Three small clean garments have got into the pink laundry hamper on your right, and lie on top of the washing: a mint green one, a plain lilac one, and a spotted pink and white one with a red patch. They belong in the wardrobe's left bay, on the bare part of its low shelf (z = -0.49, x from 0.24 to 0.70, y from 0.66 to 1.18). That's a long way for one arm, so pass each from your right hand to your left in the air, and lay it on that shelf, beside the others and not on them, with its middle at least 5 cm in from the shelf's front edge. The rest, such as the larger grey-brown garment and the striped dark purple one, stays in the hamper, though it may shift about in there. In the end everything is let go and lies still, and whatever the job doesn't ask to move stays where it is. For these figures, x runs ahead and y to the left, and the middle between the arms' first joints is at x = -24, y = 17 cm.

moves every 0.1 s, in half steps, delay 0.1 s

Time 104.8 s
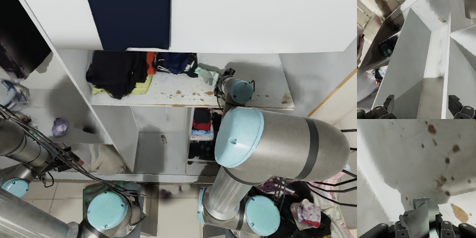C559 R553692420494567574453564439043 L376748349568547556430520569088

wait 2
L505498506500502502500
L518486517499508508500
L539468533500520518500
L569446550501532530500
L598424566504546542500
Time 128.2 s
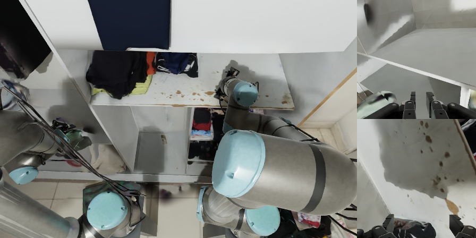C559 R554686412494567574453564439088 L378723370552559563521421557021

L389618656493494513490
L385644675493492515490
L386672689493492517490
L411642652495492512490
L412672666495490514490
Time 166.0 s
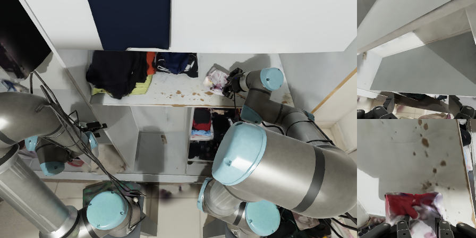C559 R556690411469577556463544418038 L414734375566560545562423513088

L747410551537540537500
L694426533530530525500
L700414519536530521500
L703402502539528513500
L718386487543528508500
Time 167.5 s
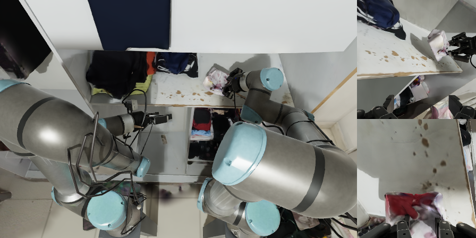C559 R556690411469577556463544418038 L492694372575545548565441452088

hold
hold
hold
hold
hold
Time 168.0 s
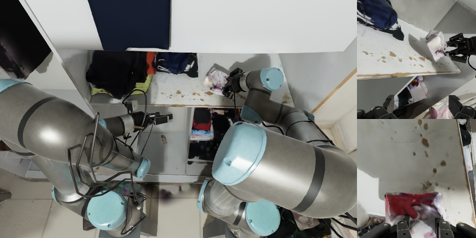C559 R556690411469577556463544418038 L492693371576544548565441452088

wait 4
L507498509498498498500
L527490530493494493500
L556478561486488483500
L590466592479482472500
L621456618472478460500
L646450632468476451500
L662446632465474445500
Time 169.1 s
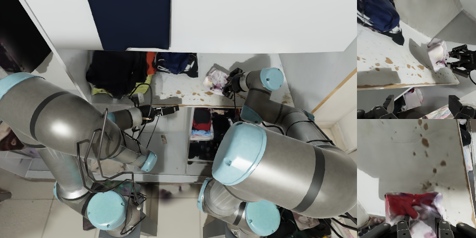C559 R556690411469577556463544418038 L499691379576541550563433460088

L663448622465476445500
L650454603467480449500
L619464576474486460500
L583476549483492471500
L549484528490496483500
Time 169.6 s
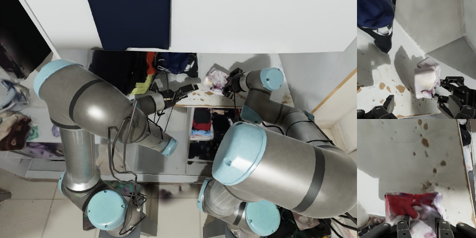C559 R556690411469577556463544418038 L522684397579529553546413480088

L527492514495498490500
L512494505
L506496501
L504498500
hold
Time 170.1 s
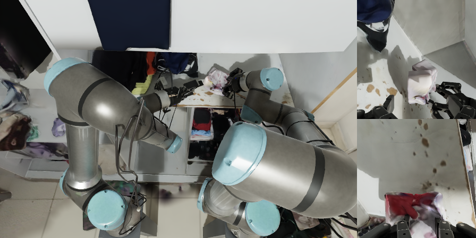C559 R556690411469577556463544418038 L528682401580526553540409485088

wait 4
L524506520
L577520557
L633536593
L647542600
L621536578
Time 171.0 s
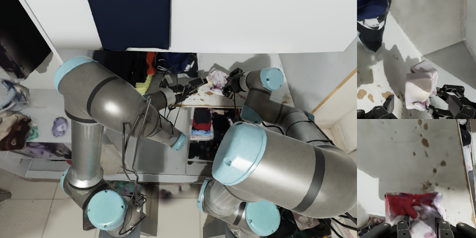C559 R556690411469577556463544418038 L536684406581526553539409484088

L581526551
L545516528
L521508514
L510504505
L504502502
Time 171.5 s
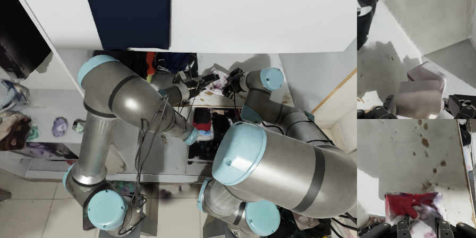C559 R556690411469577556463544418038 L548688414581526553539409484088

hold
hold
hold
hold
L498500500500500500460
L498500500500500500460
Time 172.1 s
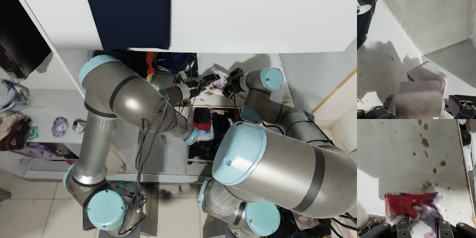C559 R556690411469577556463544418038 L548688414581526553539409485088

L498500500500500500460
hold
L500500500500500500460
L500498500500500500460
L502498500500500500460
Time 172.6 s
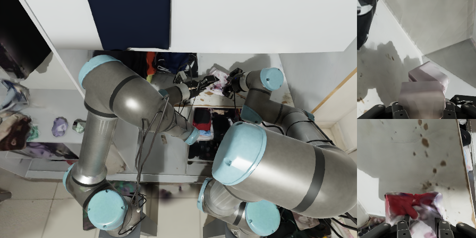C559 R556690411469577556463544418038 L548688414580526553539409485049

L502498500500500500460
L502498500500500500460
L500498500500500500463
L502498500500500500463
L502498500500500500463
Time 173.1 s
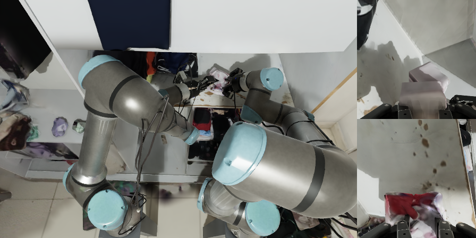C559 R556690411469577556463544418038 L548688414580526553539409485037

hold
hold
hold
hold
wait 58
L502498498500502500468
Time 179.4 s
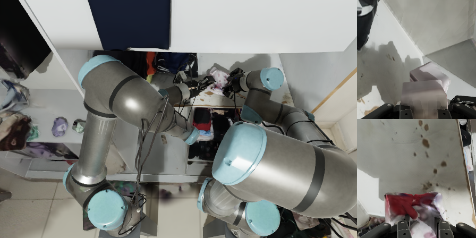C559 R556690411469577556463544418038 L548688415580526554540409485033

L502498498500502500468
L502498498500502500469
L502496498
L502496498
L502496498
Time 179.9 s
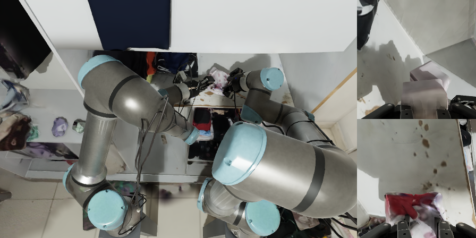C559 R556690411469577556463544418038 L548688414580527553540410485031

L502496498
L502496498
L502496498
L502496498
L502496498
L502496498
L502496498
R500496498500500500540 L502496498
R501492494500500500540 L502496498
R503488490500500500540 L502496498
R505484488500500500540 L502496500
R510478481500500500540
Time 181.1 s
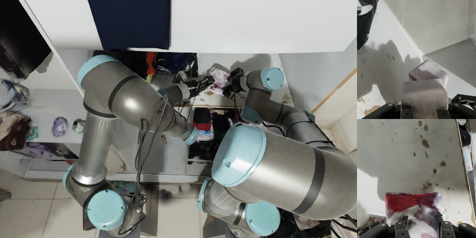C559 R556689410469577556463544418051 L548688414580527553540410485029

R516476475500500500529
R516480475500500500514
R518478472500500500510
R519478470500500500506
R521476468
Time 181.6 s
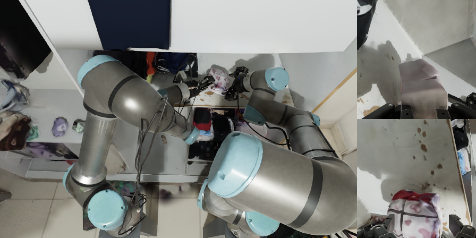C559 R558686407469577556463544418087 L548688414581526553540409485029

R518480472
R512486481
R509492487
R503496494
R502498496
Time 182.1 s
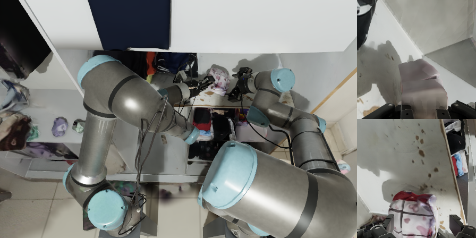C559 R561683404469577556463544418088 L548688414581526553540409485029

hold
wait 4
L463480487
L394446457
L360430440
L377438445
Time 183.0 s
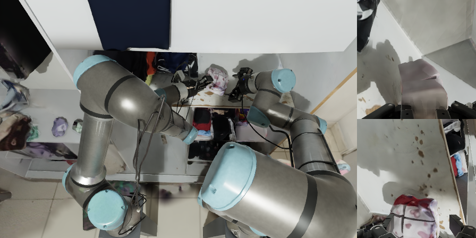C559 R561683403469577556463544418088 L544685413581526553540409485029

L412458458
L450476474
L475490486
L487496493
L494498497
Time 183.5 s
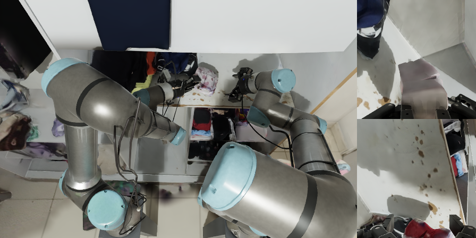C559 R561683403469577556463544418088 L531679407581526553540409485029

hold
hold
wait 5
L493500493
L465494471494504505490
L428488434489508509490
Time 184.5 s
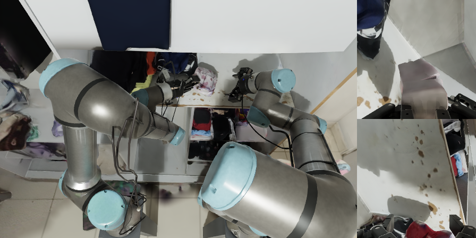C559 R561683403469577556463544418088 L530679406581527553540409485029

L384484388481514514490
L349486339473518516490
L328494296467522517490
L363498329473518512490
L367508311471518509490
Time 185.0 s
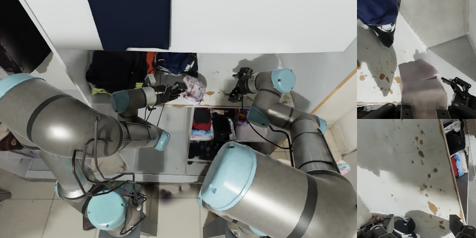C559 R561683403469577556463544418088 L513677389582537544545411491029

L379516308472516504490
L391520311472516502490
L414520341478512500490
L442516387484508499490
L466512431490504499490
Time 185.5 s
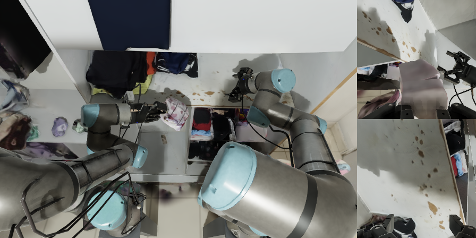C559 R561683403469577556463544418088 L496678363584545531547412499029

L483508463494502499490
L492504481
L495502490
L497500494
hold
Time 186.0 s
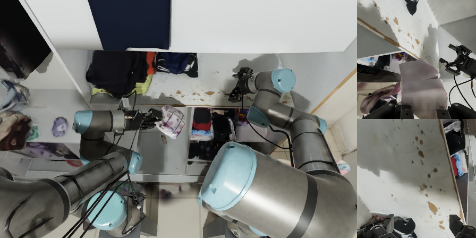C559 R561683403469577556463544418088 L493679356584545528547412502029

hold
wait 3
L495504507
L479514516498496502490
L453530532492490505490
L420550547489482507490
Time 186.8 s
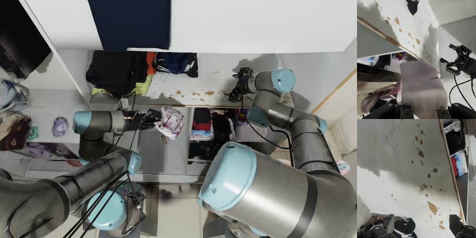C559 R561683403469577556463544418088 L492680356584546529547412502029

L385570560483474510490
L347588568477466508490
L313602567470460507490
L282612557468456501490
L259618539466452497490
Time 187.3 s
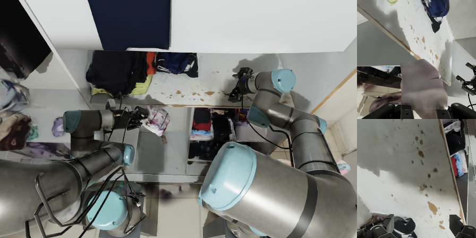C559 R561683403469577556463544418088 L474691365578552535549415518029

L309592523473462494490
L300592506473458490490
L292594486475456484490
L274600466474450480490
L264604446476446474490
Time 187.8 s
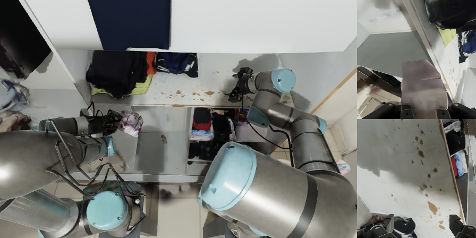C559 R561683403469577556463544418088 L442706369571556543540418541029

L319580450482456479490
L328574437486456477490
L343570427490456477490
L349566421492456475490
L360562418494458474490
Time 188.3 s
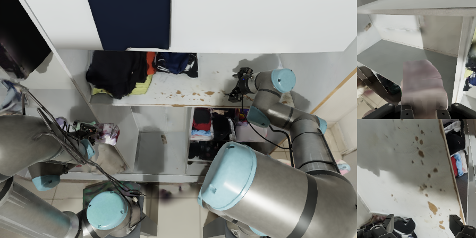C559 R561683403469577556463544418088 L413719360565553555518419556029

L385552426496464478490
L415540441499472484490
L444526461499482490490
L468516479499490494490
L483508489500494496490
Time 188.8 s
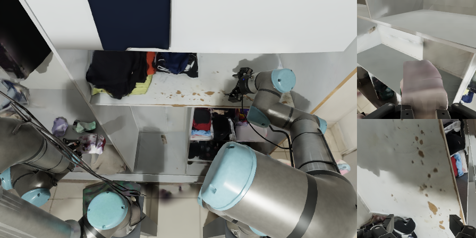C559 R561683403469577556463544418088 L397726350560548565500420559029

L492504495
L496502498
hold
hold
hold
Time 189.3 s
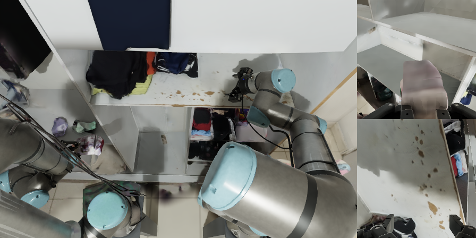C559 R561683403469577556463544418088 L395727349559547566498420559029

hold
L496502504
L483506518500502502490
L463516537499502506490
L437526562499504508490
L412540590497504510490
L386554616495504514490
L366568642495504516490
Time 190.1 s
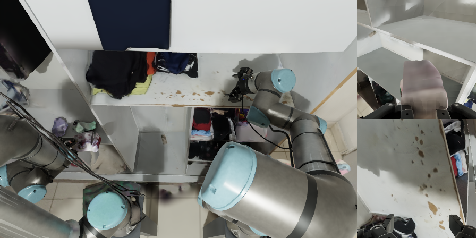C559 R561683403469577556463544418088 L388729356558549565501420560029

L352582668494504519490
L342596689494504521490
L377578649495504516490
L376588661495504516490
L375600676496502518490
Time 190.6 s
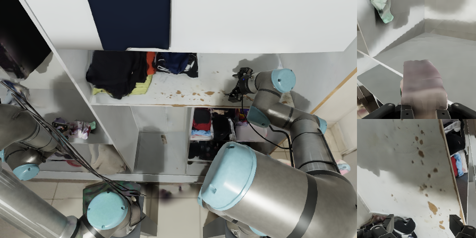C559 R561683403469577556463544418088 L367741380555556562509422562029

L367618698496502520490
L396598662497502516490
L397608674498500518490
L401616681498500520490
L403630697500500522490
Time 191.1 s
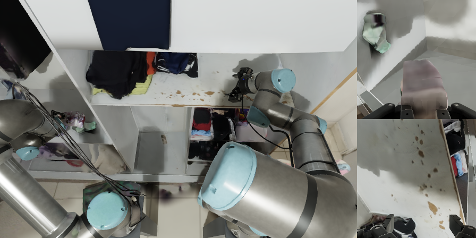C559 R561683403469577556463544418088 L351755403551561561516424563029

L426606659500500518490
L432612663502498518490
L440614662502498518490
L444622667502496520490
L452626667502496520490
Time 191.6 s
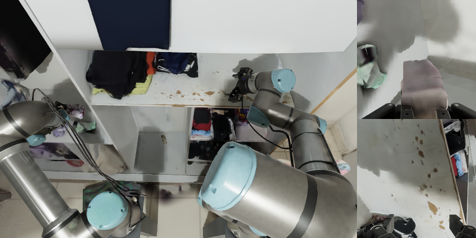C559 R561683403469577556463544418088 L337774431544566561524426563029

L464622658504496520490
L474614643504496518490
L483600624503496516490
L491586601503496512490
L495568579503498510490
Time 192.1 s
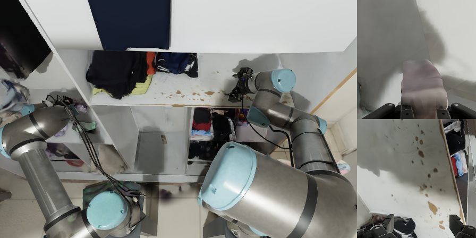C559 R561683403469577556463544418088 L331791454536569563529428563029

L499548556503498508490
L501530536
L502518520
L501510512
L501504506
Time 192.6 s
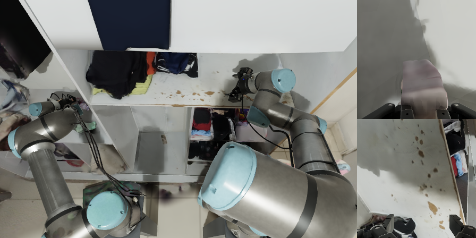C559 R561683403469577556463544418088 L331798462533570564531428562029

hold
hold
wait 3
L502508504
L507518509
L510528517
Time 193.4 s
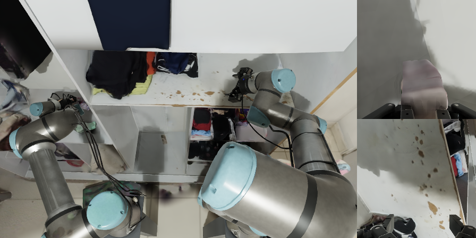C559 R561683403469577556463544418088 L331799462532570564532428562029

L512538521
L512542523
L510534519
L507538513
L505540510
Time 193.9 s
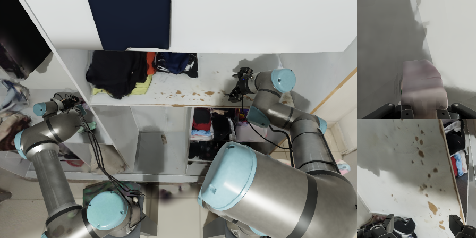C559 R561683403469577556463544418088 L333804465532570564532428562029

L503544506
L502540504
L500542500
L500544496
L497546492
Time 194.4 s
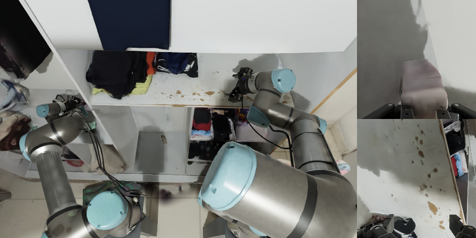C559 R561683403469577556463544418088 L333809466532570564532428562029

L497538492
L495538490
L493540487
L493536487
L495528488500500500529
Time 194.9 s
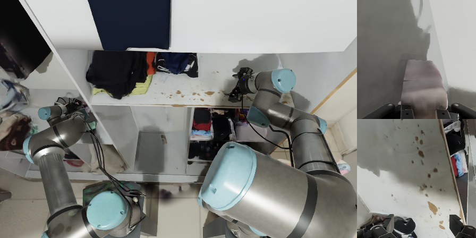C559 R561683403469577556463544418088 L333815465532570564532428562029

L495520492500500500529
L497512494500500498529
L498508496500500498529
L500504498500500498528
L500502498500500500513
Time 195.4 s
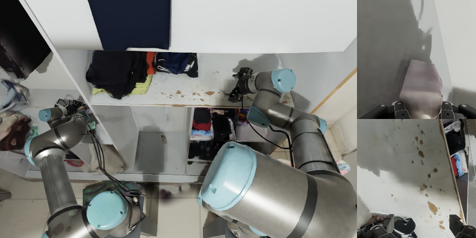C559 R561683403469577556463544418088 L332818464532570564531428562052

hold
hold
hold
hold
hold
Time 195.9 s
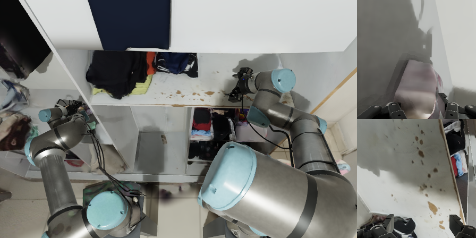C559 R561683403469577556463544418088 L332818464533570564531428562058

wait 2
L495488494
L491480489
L488472479
L486472477
L486468473500500500517
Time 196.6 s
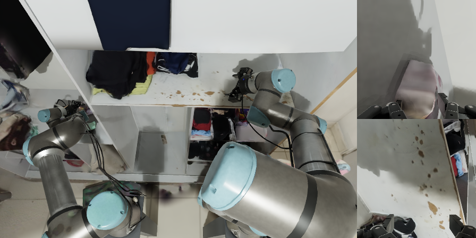C559 R561683403469577556463544418088 L331817462532570564531428562058

L486466473500500500517
L485464471500500500517
L485462471500500500517
L488470477500500498508
L488468477500500498512
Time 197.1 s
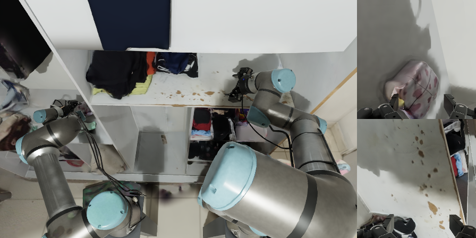C559 R561683403469577556463544418088 L329812458532570564532428562075

L490466479500500498513
L490462479500500500513
L490460477500500500513
L488458477500500500505
L490460479
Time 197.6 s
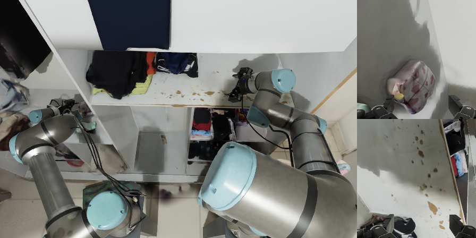C559 R561683403469577556463544418088 L328807455532570564531428563088

L493470485
L495480490
L498488496
L498494498
hold
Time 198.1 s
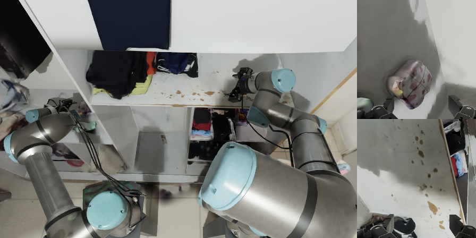C559 R561683403469577556463544418088 L326803453532570564531429563088

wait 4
L500496496
L495486484500496500500
L489472465498492500500
L485454441496488502500
L480436413494482503500
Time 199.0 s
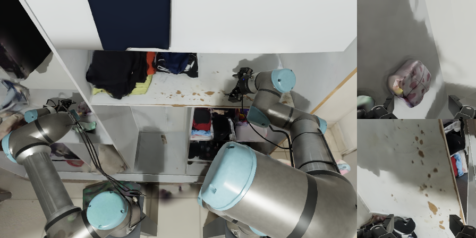C559 R561683403469577556463544418088 L326801452532570564531428563088

L482418387492476503500
L486402363492472503500
L494390340490470503500
L505384323490468503500
L518382312490468503500
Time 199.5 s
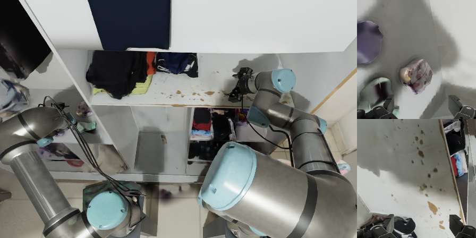C559 R561683403469577556463544418088 L323788434523573565523431569088

L527384307492468503500
L536392314492470503500
L539404328494474503500
L537420354494478503500
L531442391496484502500
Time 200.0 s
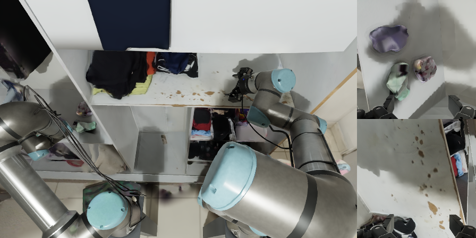C559 R561683403469577556463544418088 L326773409513575564514434574088

L522462428498488502500
L512480459498494502500
L506490477
L503496490
L501498494
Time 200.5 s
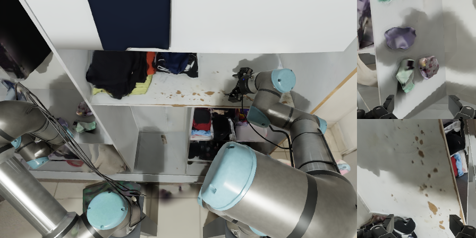C559 R561683403469577556463544418088 L330766396508577564510436576088

hold
hold
hold
hold
hold
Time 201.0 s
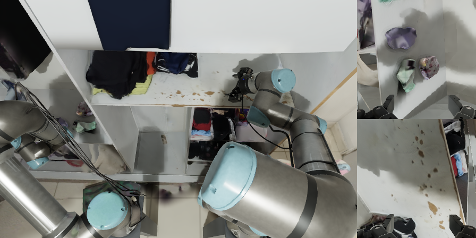C559 R561683403469577556463544418088 L330766395508577564510436576088

hold
hold
hold
hold
hold
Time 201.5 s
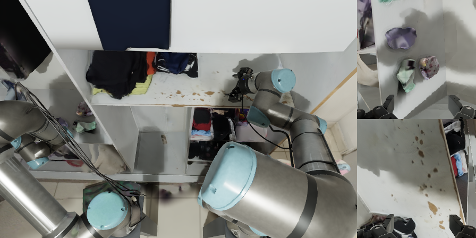C559 R561683403469577556463544418088 L330766395508577564510436576088

hold
hold
hold
hold
hold
